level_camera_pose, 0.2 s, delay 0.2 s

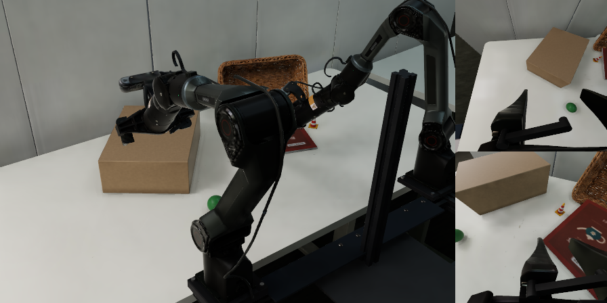R 140 714 1261, -69 68 25, 42 10 90, 49. L -170 555 965, -35 74 57, 86 2 50, 101. Camera 805, 0 53 85, 100 0 0
R535679565431568525542510590049 L458639491465574557586502550101

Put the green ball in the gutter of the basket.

R520681535437577506514504599050 L453636489461574555581500558101
